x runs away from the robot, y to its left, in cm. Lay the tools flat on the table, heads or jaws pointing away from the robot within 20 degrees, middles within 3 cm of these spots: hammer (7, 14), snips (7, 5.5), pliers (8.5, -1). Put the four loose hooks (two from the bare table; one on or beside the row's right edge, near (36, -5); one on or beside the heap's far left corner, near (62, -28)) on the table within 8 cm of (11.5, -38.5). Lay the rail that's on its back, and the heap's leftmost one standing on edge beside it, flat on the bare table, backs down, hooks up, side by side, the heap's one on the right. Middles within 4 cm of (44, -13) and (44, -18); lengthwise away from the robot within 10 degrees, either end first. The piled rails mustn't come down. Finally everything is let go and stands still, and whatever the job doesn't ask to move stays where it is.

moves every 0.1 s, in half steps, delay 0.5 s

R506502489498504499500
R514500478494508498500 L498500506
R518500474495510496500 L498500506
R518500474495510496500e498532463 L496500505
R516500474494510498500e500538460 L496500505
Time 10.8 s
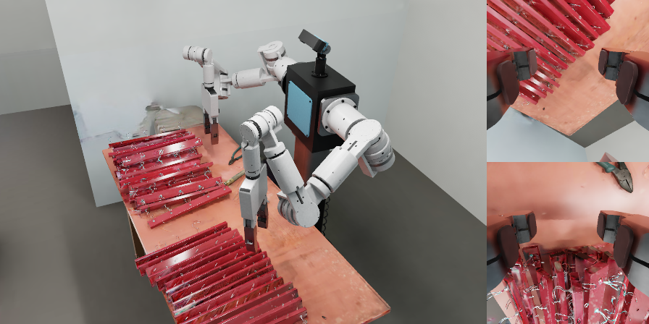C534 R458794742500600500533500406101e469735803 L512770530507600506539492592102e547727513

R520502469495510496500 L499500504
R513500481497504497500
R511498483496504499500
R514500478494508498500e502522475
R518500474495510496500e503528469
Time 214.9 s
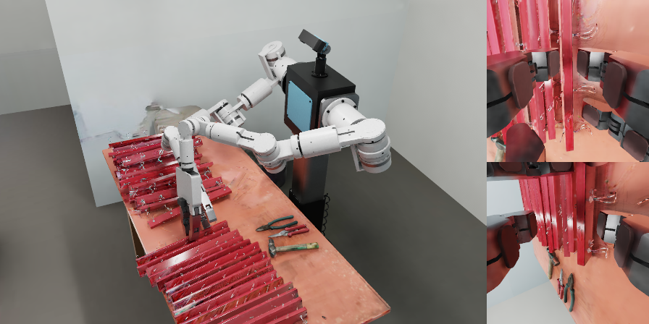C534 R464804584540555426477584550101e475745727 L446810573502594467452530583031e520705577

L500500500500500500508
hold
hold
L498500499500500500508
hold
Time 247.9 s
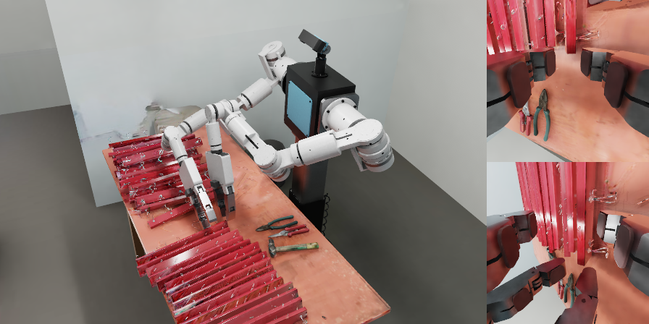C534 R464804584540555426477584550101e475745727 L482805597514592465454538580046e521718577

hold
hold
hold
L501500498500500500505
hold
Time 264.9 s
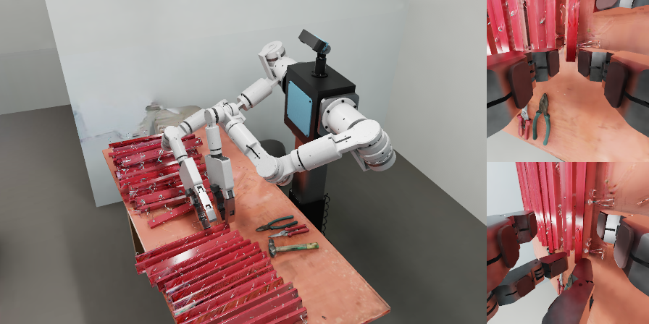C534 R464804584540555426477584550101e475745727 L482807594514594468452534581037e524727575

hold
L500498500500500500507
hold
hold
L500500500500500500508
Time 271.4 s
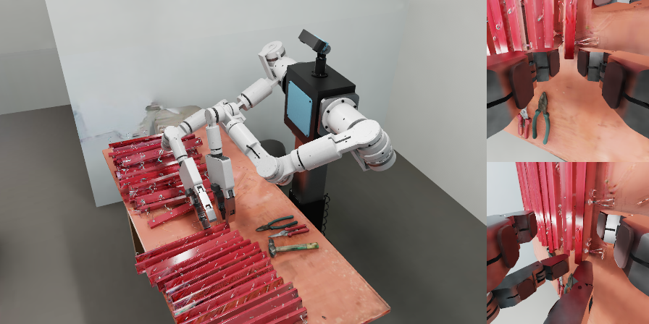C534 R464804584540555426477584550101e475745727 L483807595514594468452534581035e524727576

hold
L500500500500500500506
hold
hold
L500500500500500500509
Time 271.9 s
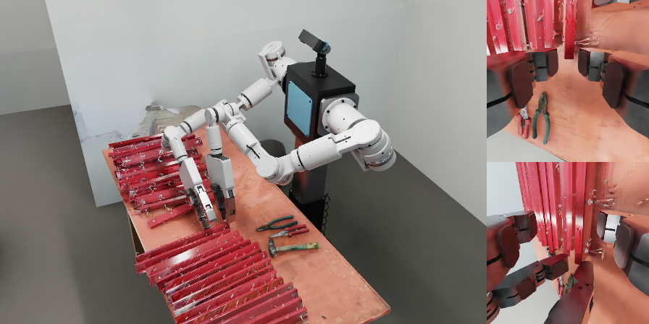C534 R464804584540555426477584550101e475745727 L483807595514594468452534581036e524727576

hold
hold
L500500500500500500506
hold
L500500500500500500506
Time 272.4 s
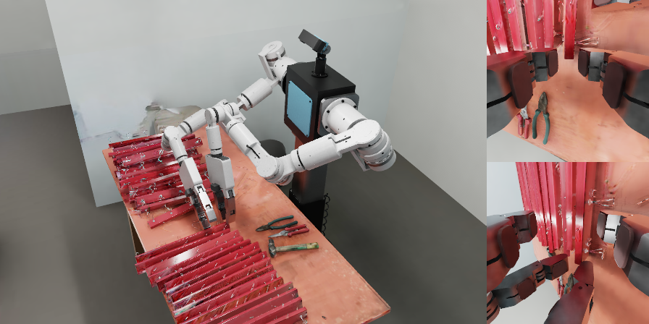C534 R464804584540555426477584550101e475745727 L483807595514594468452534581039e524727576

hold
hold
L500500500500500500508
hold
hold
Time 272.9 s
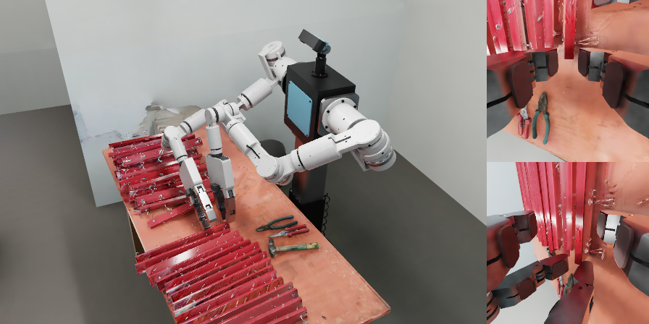C534 R464804584540555426477584550101e475745727 L483807595514594468452534581040e524727576

L500500500500500500507
hold
hold
hold
hold
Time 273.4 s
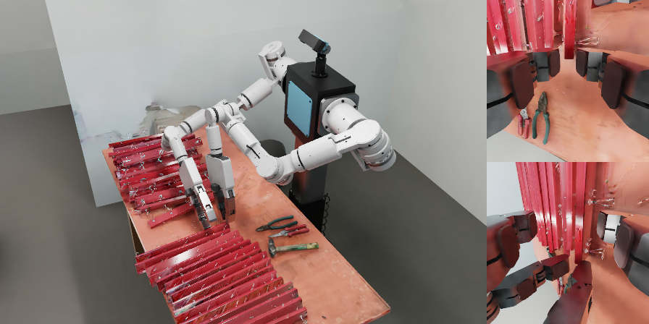C534 R464804584540555426477584550101e475745727 L483807595514594468452534581038e524727576

L500500500500500500506
hold
hold
L500500500500500500507
hold
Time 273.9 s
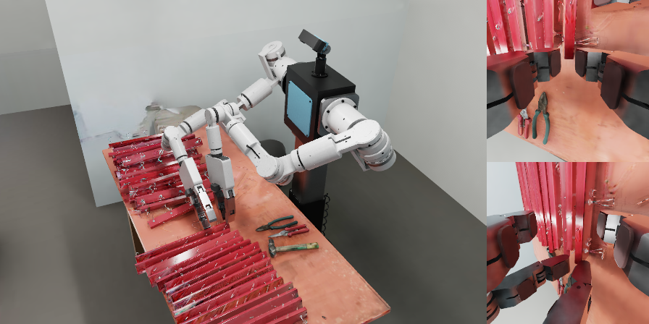C534 R464804584540555426477584550101e475745727 L483807595514594468452534581037e524727576

hold
L500500500500500500509
hold
hold
L500500500500500500505
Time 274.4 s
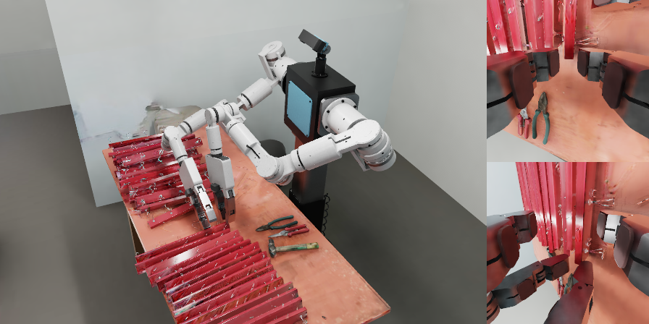C534 R464804584540555426477584550101e475745727 L483807595514594468452534581035e524727576

hold
hold
hold
hold
L500500500500500500508
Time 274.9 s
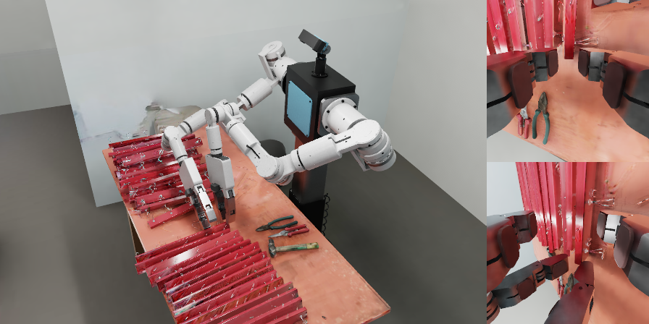C534 R464804584540555426477584550101e475745727 L483807595514594468452534581037e524727576

hold
hold
L500500500500500500507
hold
hold
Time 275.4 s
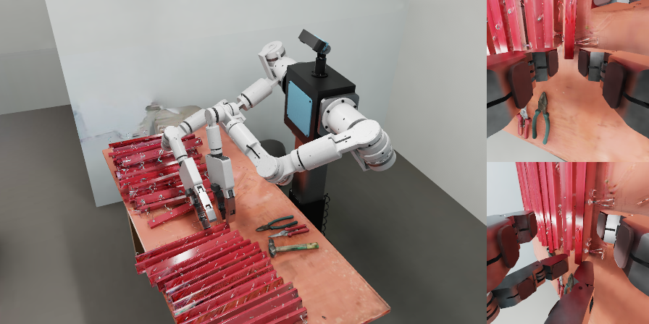C534 R464804584540555426477584550101e475745727 L483807595514594468452534581039e524727576

hold
hold
L500500500500500500508
hold
hold
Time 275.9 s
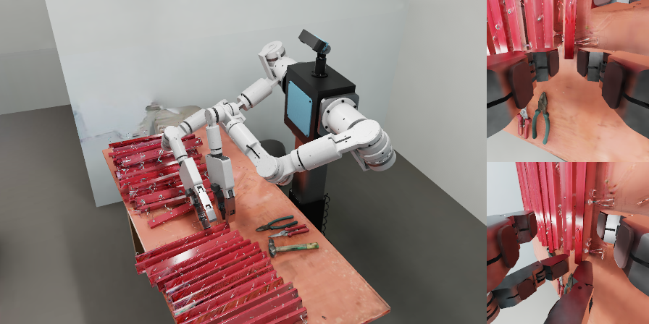C534 R464804584540555426477584550101e475745727 L483807595514594468452534581039e524727576

L500500500500500500509
hold
hold
hold
hold
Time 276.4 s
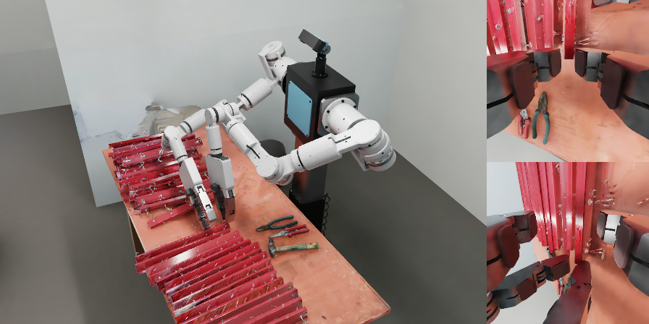C534 R464804584540555426477584550101e475745727 L483807595514594468452534581036e524727576

L500500500500500500506
hold
hold
L500500500500500500509
hold
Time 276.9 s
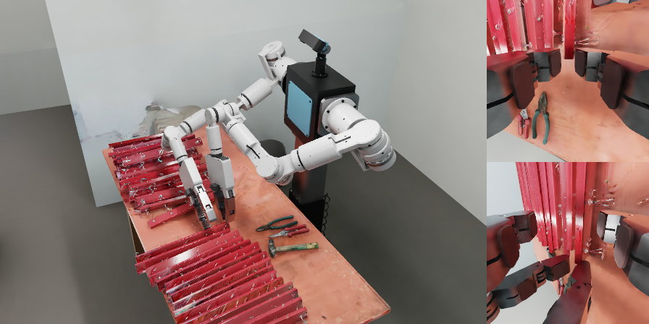C534 R464804584540555426477584550101e475745727 L483807595514594468452534581036e524727576

hold
L500500500500500500506
hold
hold
hold
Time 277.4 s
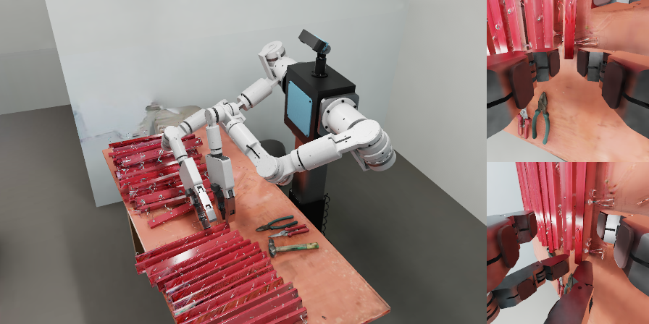C534 R464804584540555426477584550101e475745727 L483807595514594468452534581036e524727576

L504506501
L509512503500500500506
L508510503
L504510499
L502512494500500500507
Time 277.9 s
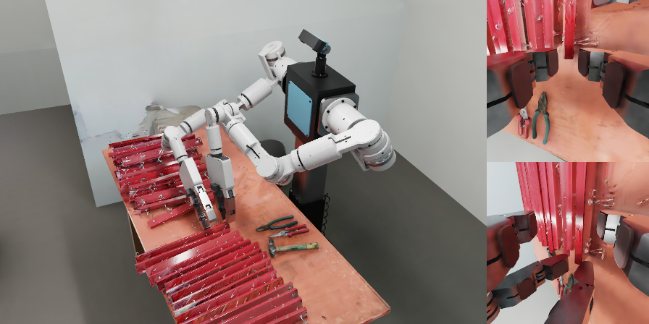C534 R464804584540555426477584550101e475745727 L483807595514594468452534581036e524728576

L503514492e508522501
L504510495e507522505
L506510500
L503510497
L501510496
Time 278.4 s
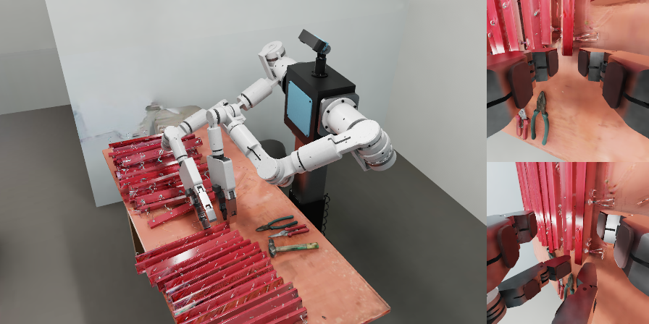C534 R464804584540555426477584550101e475745727 L484809596514594469453534581037e524730576

L501508496
L501506496
L501506496500500500507
L501504498
L501504498e506514506
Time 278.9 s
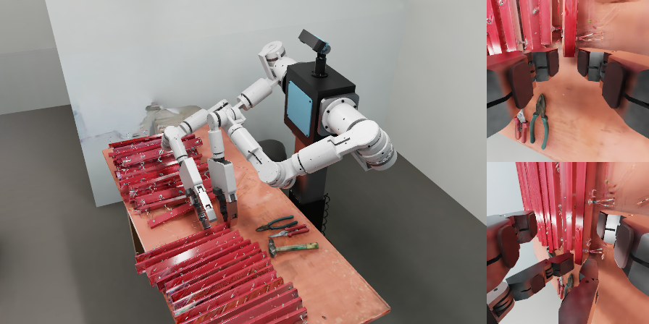C534 R464804584540555426477584550101e475745727 L485812594514594468452534581038e526733575

L501506496500500500506e506514506
L504506499
L503504499
L501504498500500500507
L501504498
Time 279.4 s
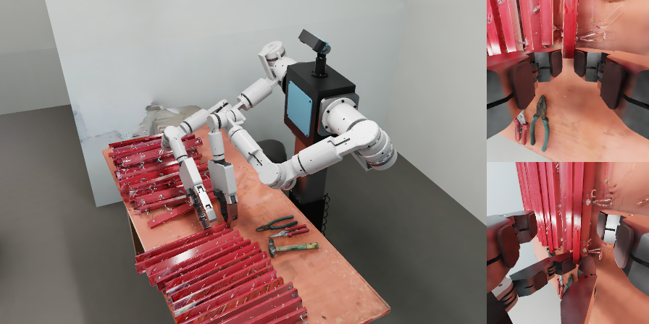C534 R464804584540555426477584550101e475745727 L485813593514594468452535581032e526734575

L501504498500500500494
L501506498
L501506498500500500507
hold
L501500498500500500484
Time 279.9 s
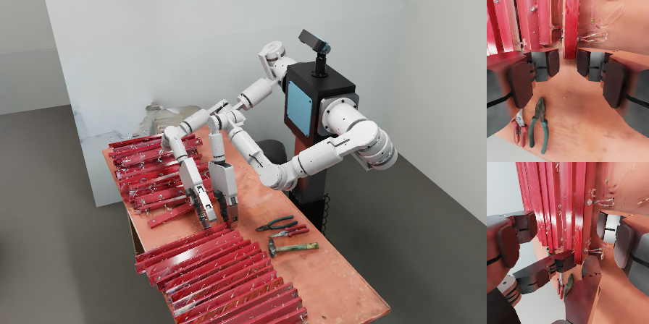C534 R464804584540555426477584550101e475745727 L485815593514594468452534581031e527736575

L501500498500500500486
L500500500500500500492
hold
L501502498
hold
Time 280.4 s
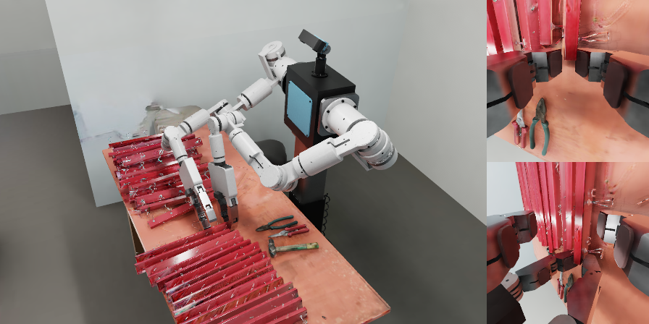C534 R464804584540555426477584550101e475745727 L486815592514594468453535581022e527737574

L500502500500500500506
Le504508508
L501500498500500500506e504508506
hold
L500502500500500500506
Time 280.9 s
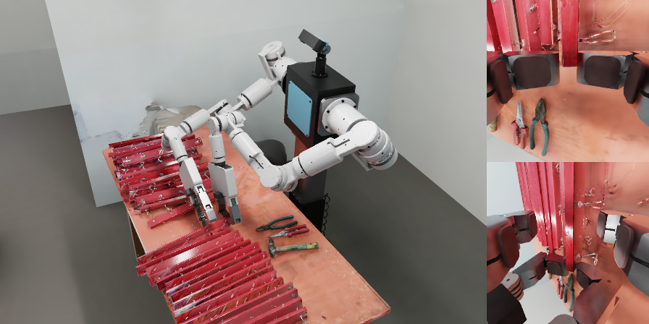C534 R464804584540555426477584550101e475745727 L486816592514594469453534581002e527737574

hold
hold
L500500500500500500506
hold
L500500500500500500506
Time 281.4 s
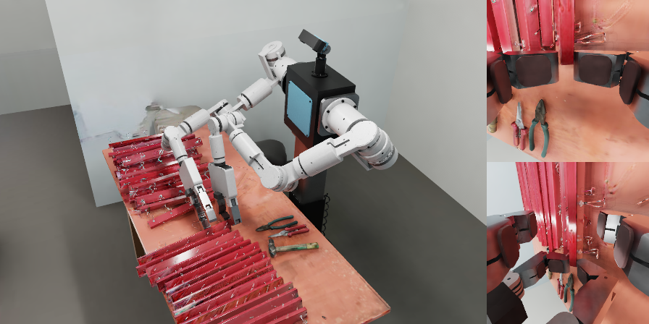C534 R464804584540555426477584550101e475745727 L485816592514594468453534581004e528738575

hold
L500500500500498500506
hold
L500500500500500500506
hold
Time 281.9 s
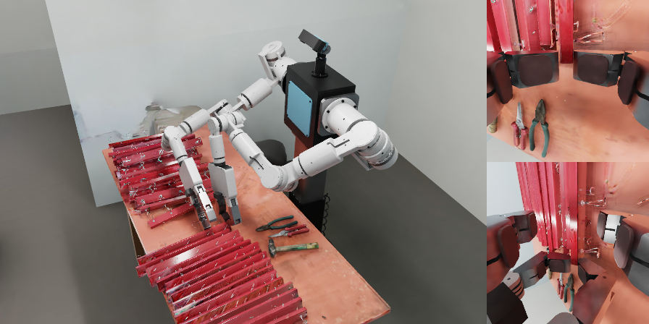C534 R464804584540555426477584550101e475745727 L485816592514594468453534581002e528738575

L500500500500500500506
hold
L500500500500500500506
hold
L500500500500500500506
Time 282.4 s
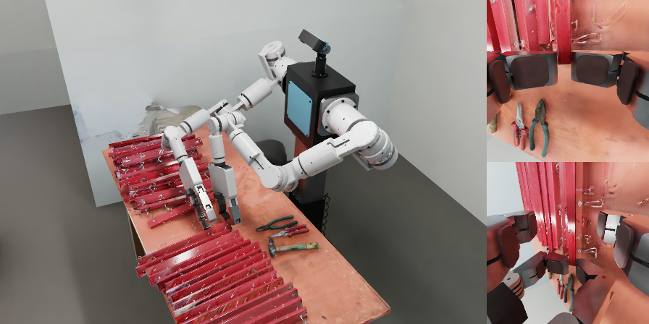C534 R464804584540555426477584550101e475745727 L485816592514594468453534581002e528738575

hold
L500500500500500500506
L500500500500500500505
L501504498
L500502500500500500506
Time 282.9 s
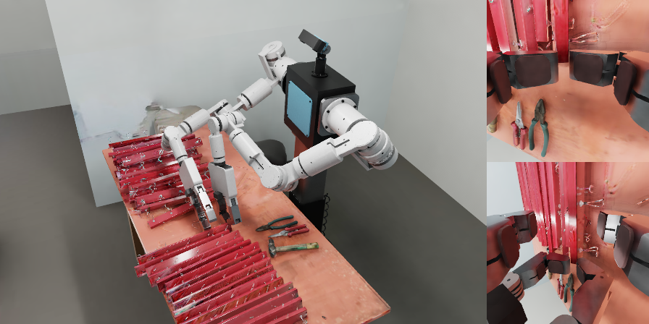C534 R464804584540555426477584550101e475745727 L485816593514594469453534581004e528738575

hold
L500500500500500500506
hold
L500500500500500500506
hold
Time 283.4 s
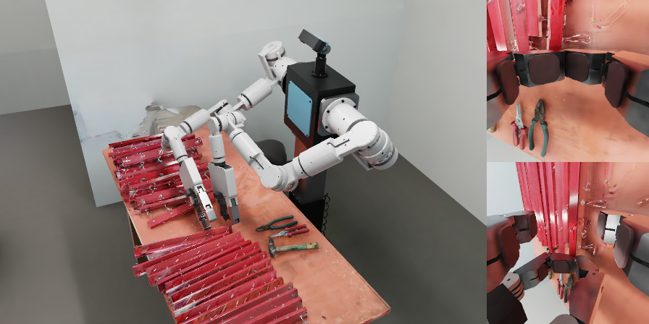C534 R464804584540555426477584550101e475745727 L485816592514594468453534581003e528738575

L500500500500500500506
hold
L500500500500500500506
L500500500500500500505
hold
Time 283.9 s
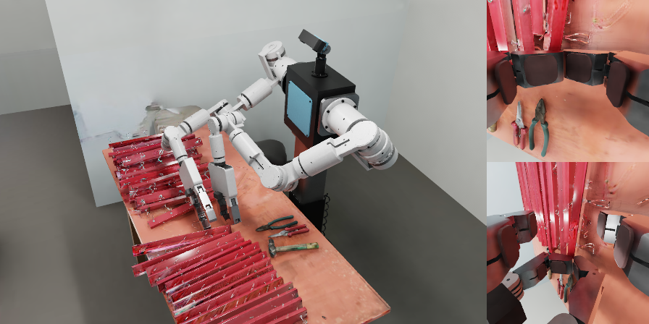C534 R464804584540555426477584550101e475745727 L485816592514594468452534581004e528738575

L500500500500500500506
hold
L500500500500500500506
hold
L500500500500500500506
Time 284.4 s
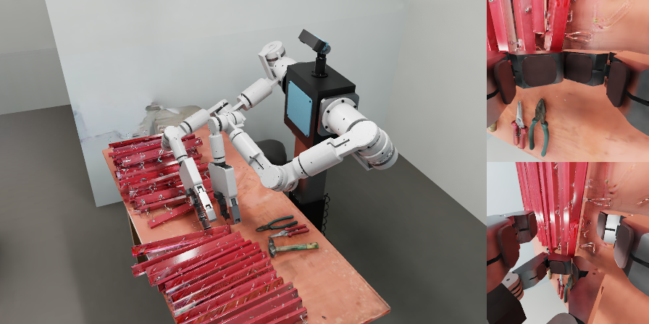C534 R464804584540555426477584550101e475745727 L486816592514594468452535581003e528738575

hold
L500500500500500500506
hold
L500500500500500500506
hold
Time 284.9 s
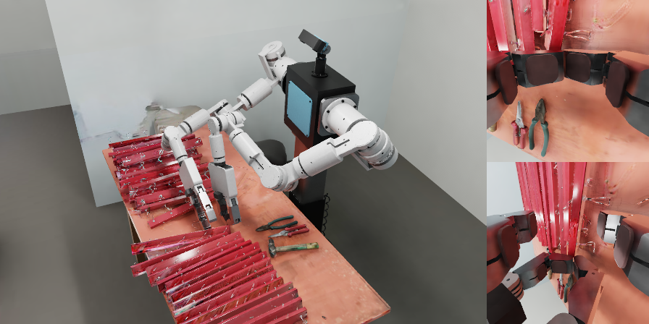C534 R464804584540555426477584550101e475745727 L486816592514594468452534581003e528738575

L500500500500500500506
hold
L500500500500500500506
hold
L500500500500500500505
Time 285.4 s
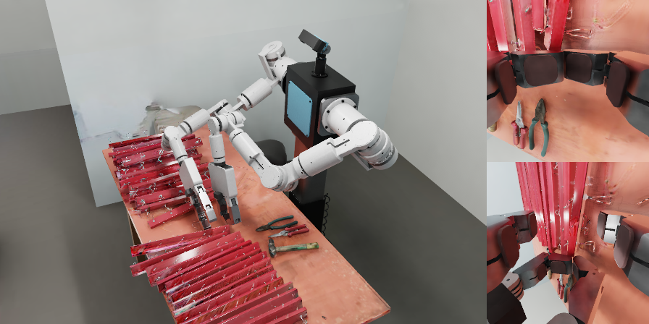C534 R464804584540555426477584550101e475745727 L486816592514594468452534581004e528738575

L500500500500500500505
L500500500500500500506
L500498500500500500506
hold
L500500500500500500506
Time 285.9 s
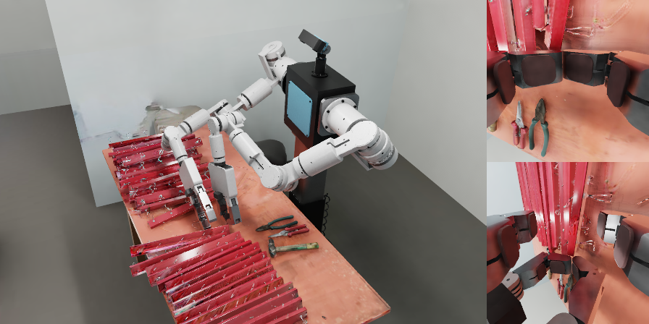C534 R464804584540555426477584550101e475745727 L486816592514594468452535581003e528738575

hold
L500500500500500500506
hold
L500500500500500500506
hold
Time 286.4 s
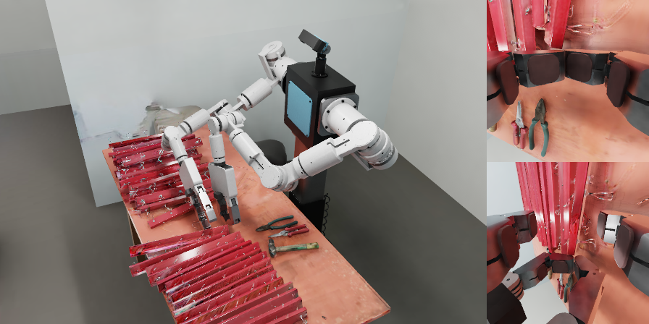C534 R464804584540555426477584550101e475745727 L486816592514594468452534581002e528738575

L500500500500500500506
hold
L500500500500500500506
hold
L500500500500500500506
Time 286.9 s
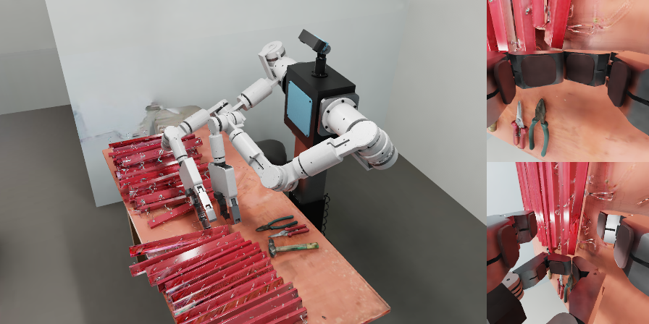C534 R464804584540555426477584550101e475745727 L486816592514594468452535581002e528738575

hold
L500500500500500500506
hold
hold
L500500500500500500506
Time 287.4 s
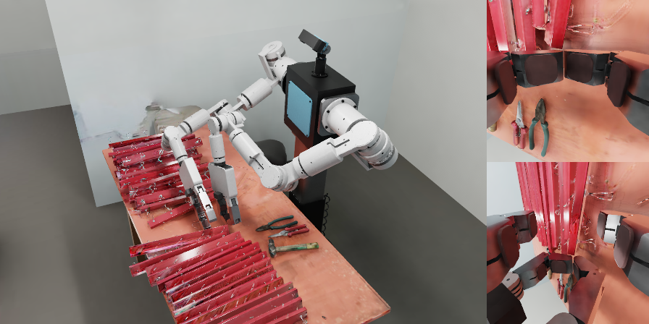C534 R464804584540555426477584550101e475745727 L486816592514594468452535581004e528738575

hold
L500500500500500500506
hold
L500500500500500500506
hold
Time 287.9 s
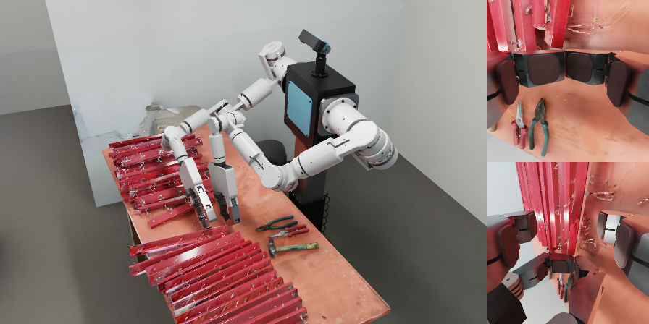C534 R464804584540555426477584550101e475745727 L486816592514594468452535581002e528738575

L500500500500500500506
hold
L500500500500500500506
hold
L500500500500500500506
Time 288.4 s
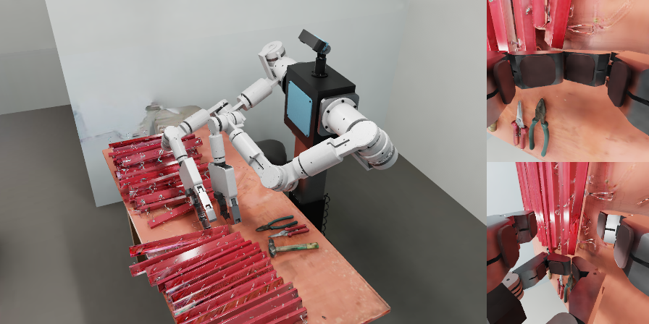C534 R464804584540555426477584550101e475745727 L486816592514594468452535581002e528738575

hold
L500500500500500500506
hold
L500500500500500500505
hold
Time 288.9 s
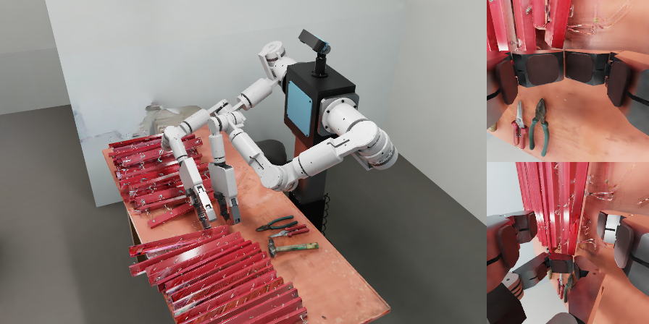C534 R464804584540555426477584550101e475745727 L486816592514594468452535581004e528738575

hold
L500500500500500500505
hold
L500500500500500500506
hold
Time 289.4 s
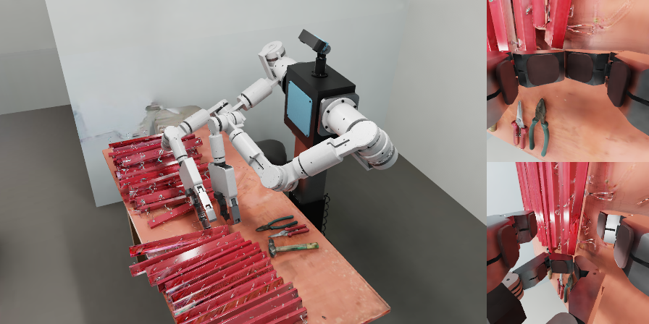C534 R464804584540555426477584550101e475745727 L486816592514594468452535581003e528738575

L500500500500500500506
hold
L500500500500500500506
hold
L500500500500500500506
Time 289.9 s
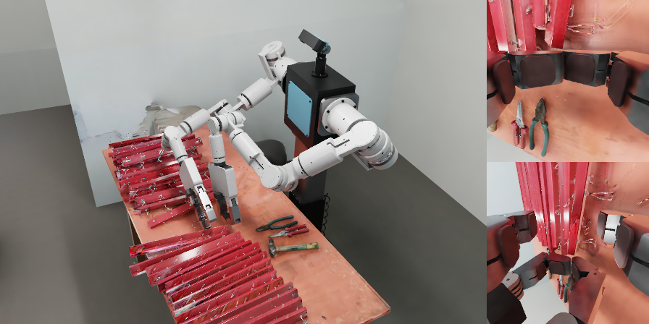C534 R464804584540555426477584550101e475745727 L486816592514594468452535581002e528738575

hold
L500500500500500500506
hold
L500500500500500500506
hold
